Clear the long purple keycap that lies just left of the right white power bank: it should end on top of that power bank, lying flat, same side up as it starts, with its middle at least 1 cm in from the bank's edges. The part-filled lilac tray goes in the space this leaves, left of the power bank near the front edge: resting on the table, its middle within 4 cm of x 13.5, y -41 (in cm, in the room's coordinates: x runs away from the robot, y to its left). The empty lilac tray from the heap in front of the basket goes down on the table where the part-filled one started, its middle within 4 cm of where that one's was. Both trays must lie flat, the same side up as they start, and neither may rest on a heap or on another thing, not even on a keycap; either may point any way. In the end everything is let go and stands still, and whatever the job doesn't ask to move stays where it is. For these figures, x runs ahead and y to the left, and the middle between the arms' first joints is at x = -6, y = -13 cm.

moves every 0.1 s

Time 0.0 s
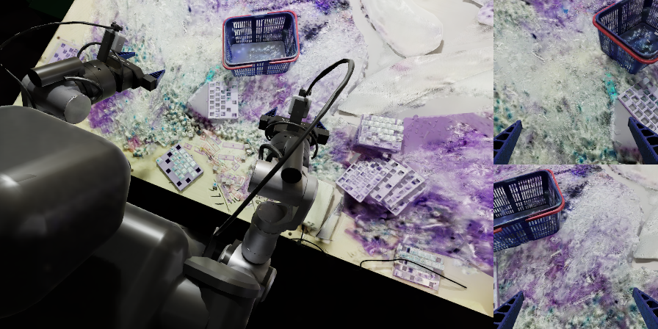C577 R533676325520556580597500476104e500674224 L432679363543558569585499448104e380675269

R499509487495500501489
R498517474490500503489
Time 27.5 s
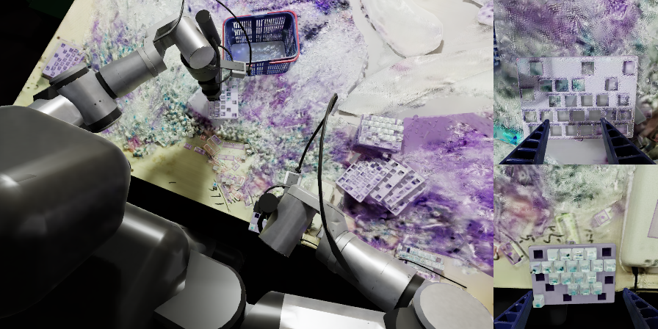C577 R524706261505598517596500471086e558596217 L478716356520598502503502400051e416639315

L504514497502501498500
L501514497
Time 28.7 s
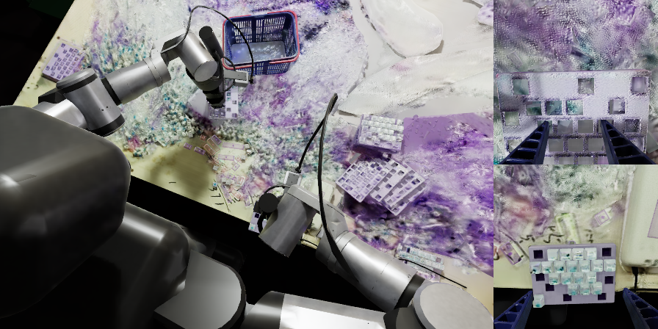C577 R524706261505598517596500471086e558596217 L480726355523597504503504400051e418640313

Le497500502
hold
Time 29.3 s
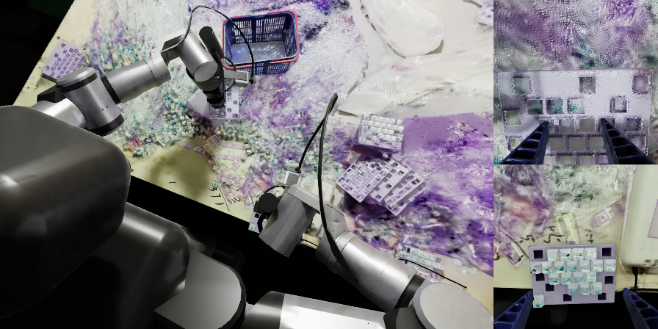C577 R524706261505598517596500471086e558596217 L480726355523597504502504400051e418640314

hold
hold
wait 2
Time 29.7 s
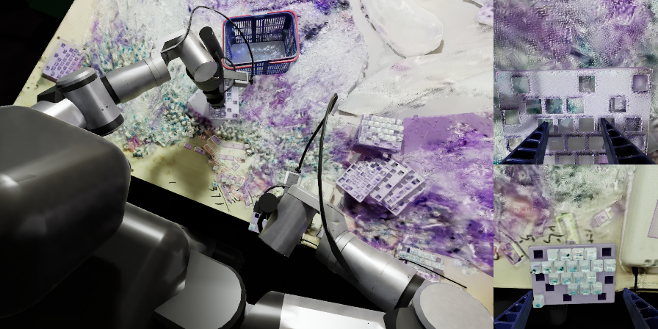C577 R524706261505598517596500471086e558596217 L480726355523597504502504400051e418640314

L500500500500501499480
L500500500500501499480
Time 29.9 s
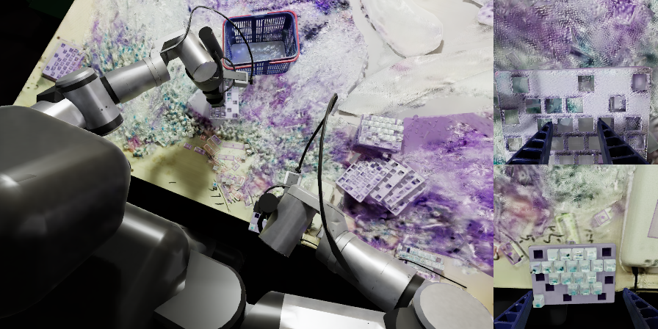C577 R524706261505598517596500471086e558596217 L480726355523597504502504400042e417640314

L500500500500500500488
L501500500500500500490
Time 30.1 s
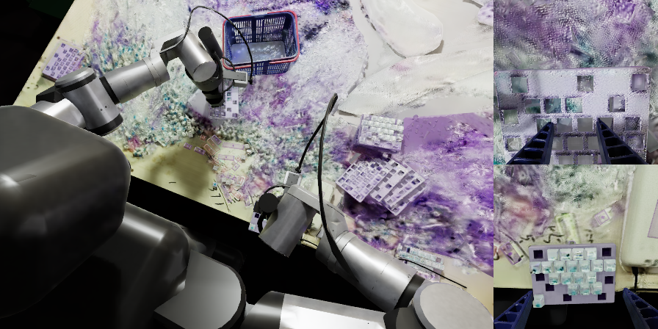C577 R524706261505598517596500471086e558596217 L480726355523597504502504400041e417640314

L501500500500500500490
L501500500500500500490
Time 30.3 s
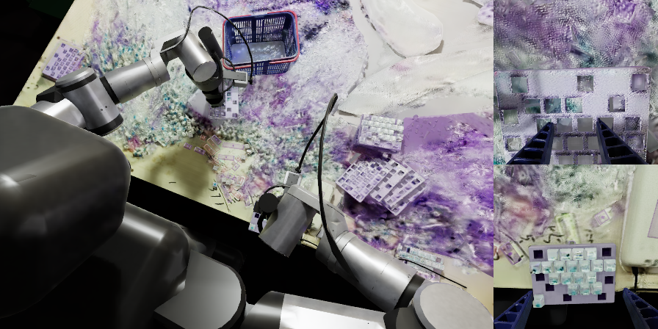C577 R524706261505598517596500471086e558596217 L480726355523597504502504400041e417640314

L500490498
L500479497
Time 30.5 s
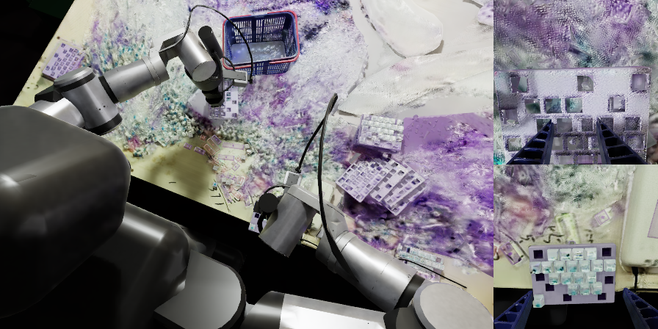C577 R524706261505598517596500471086e558596217 L479723355522597504503503400041e416640315

L500474497
L501475496
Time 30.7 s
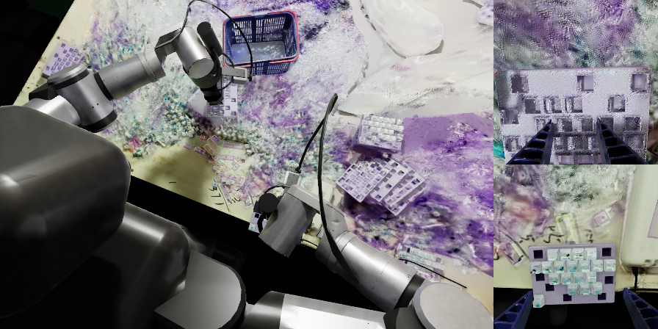C577 R524706261505598517596500471086e558596217 L479718354522597504502504400041e413640316

L501485497
L502494499
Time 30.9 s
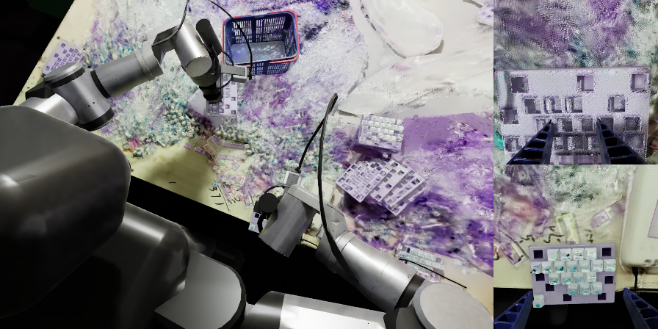C577 R524706261505598517596500471086e558596217 L479716354523597504502504400041e412640317

hold
hold
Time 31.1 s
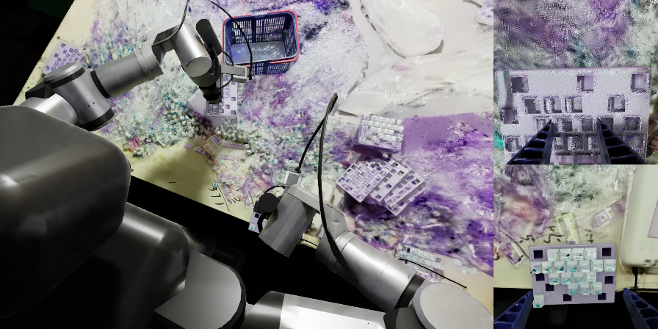C577 R524706261505598517596500471086e558596217 L479716354523597504502504400041e411640317

hold
L493500487500494499490
L485501474500488499490
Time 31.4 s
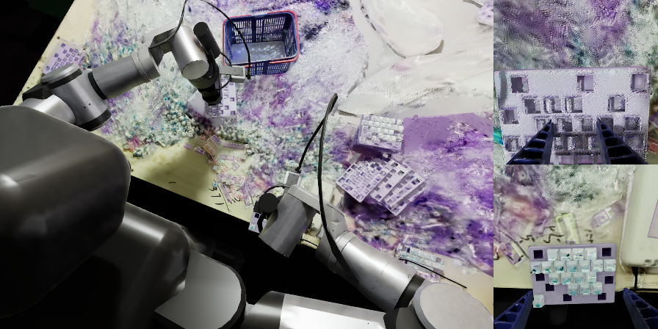C577 R524706261505598517596500471086e558596217 L477716351523597506510504401041e407642317

L484502470500489500490
L487501470499489500490
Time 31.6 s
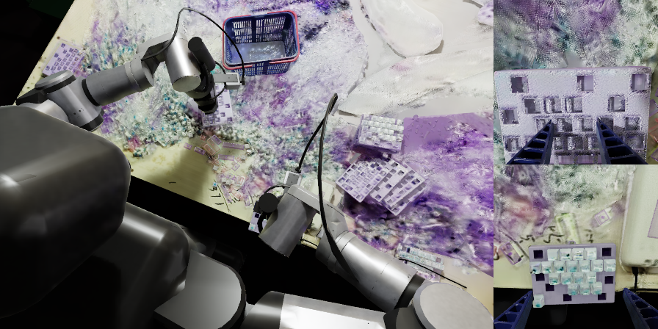C577 R524706261505598517596500471086e558596217 L474716345522597507519503402041e401647316

L485501470499488499490
L484502471500489499490
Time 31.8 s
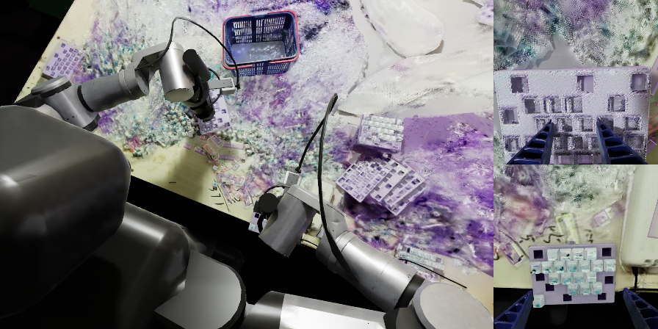C577 R524706261505598517596500471086e558596217 L470716339522597509528503404041e397650314

L484501470500489500490
L484501468499488500490
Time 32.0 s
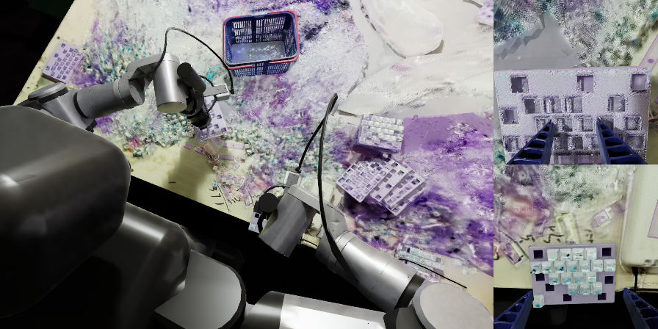C577 R524706261505598517596500471086e558596217 L467717333520597511537502407041e393653312

L485501471499489500490
L484501471500489500490
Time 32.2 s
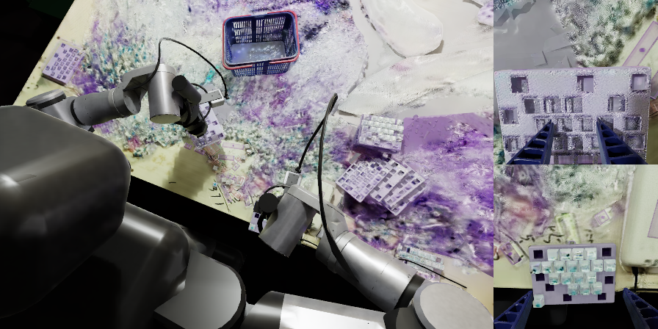C577 R524706261505598517596500471086e558596217 L464717328519597512545502411041e390656309

L483501469500488499490e482508492
L484502470499489499490e483505495
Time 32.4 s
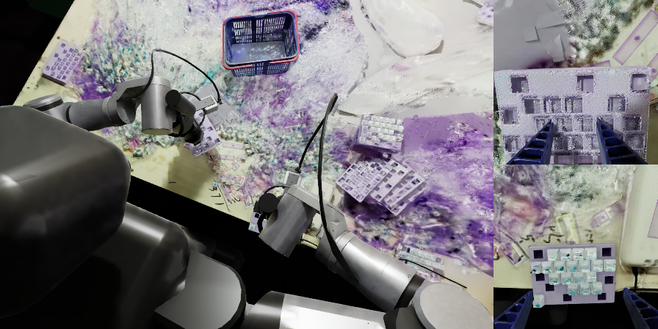C577 R524706261505598517596500471086e558596217 L460717322519597514554502416041e387658307

L484501471500489500490
L483501469500487500490
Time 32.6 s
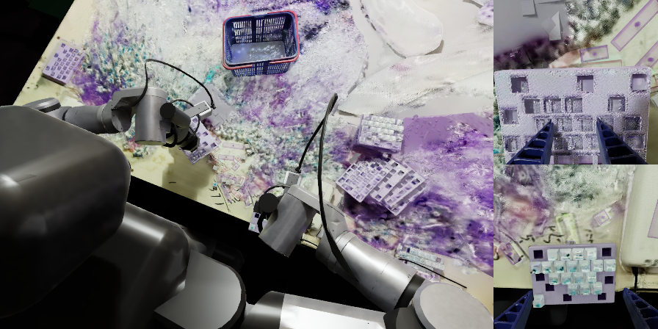C577 R524706261505598517596500471086e558596217 L457717316517597516562502421041e384659306

L484501470499489500490
L485501470499489499490e489502496
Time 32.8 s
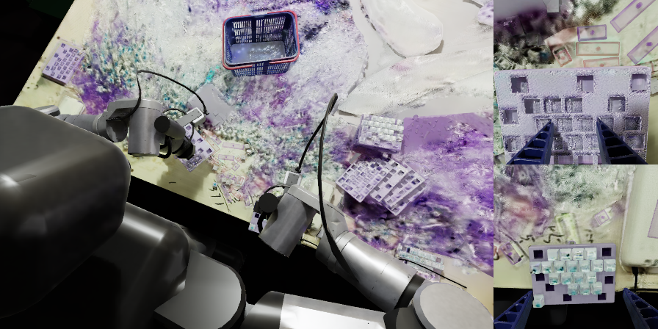C577 R524706261505598517596500471086e558596217 L453718310516597517569501427041e382661303

L484501468499487499490e489501497
L485502471499490500490
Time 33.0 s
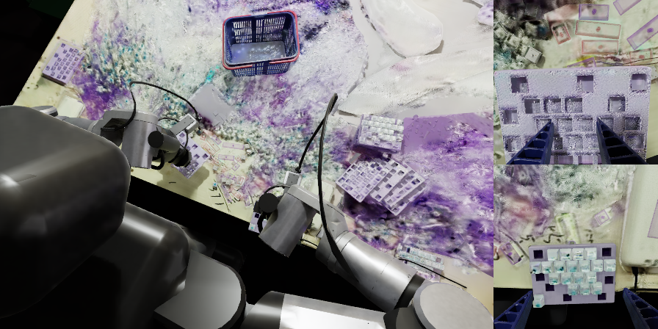C577 R524706261505598517596500471086e558596217 L450718305514597518575501434041e379661302

L488505475499491500490
L490508479500492500490
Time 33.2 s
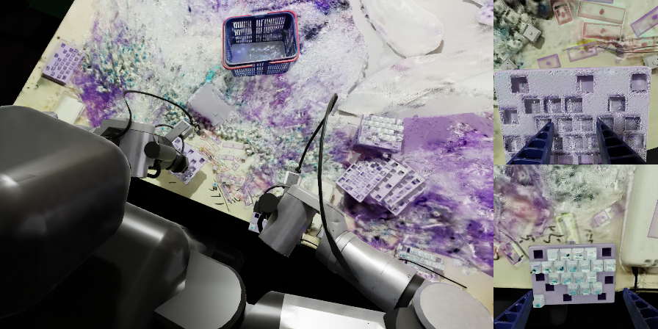C577 R524706261505598517596500471086e558596217 L447719300513597518580501440041e378663300

L491509482499494500490e494498502
L495505489499497500490e497492511
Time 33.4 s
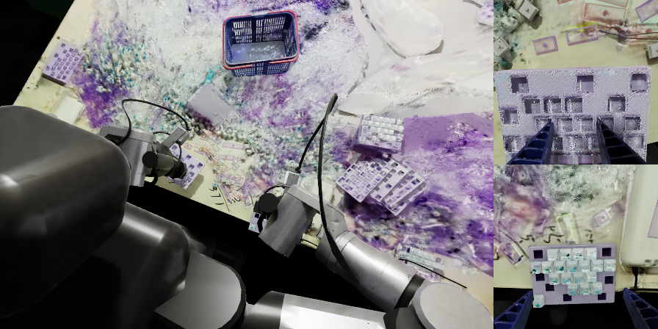C577 R524706261505598517596500471086e558596217 L446721297512598518582500443041e377663300

L498506498
L501509498
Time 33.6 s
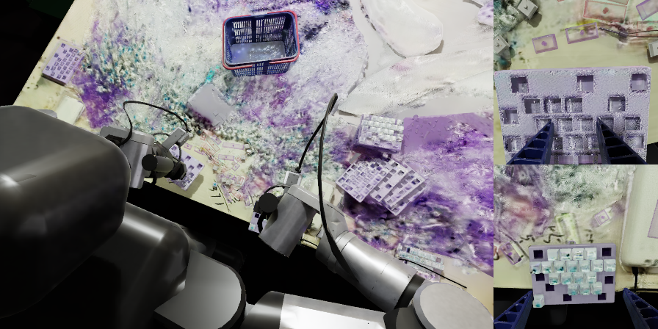C577 R524706261505598517596500471086e558596217 L446722296513598518582500443041e377662301

L499510499
L499509499e500493509
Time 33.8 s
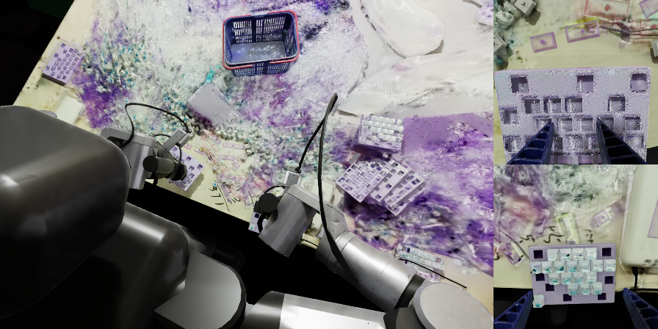C577 R524706261505598517596500471086e558596217 L446724296512598518582500443041e377662301

L500508500e501491512
L500506501
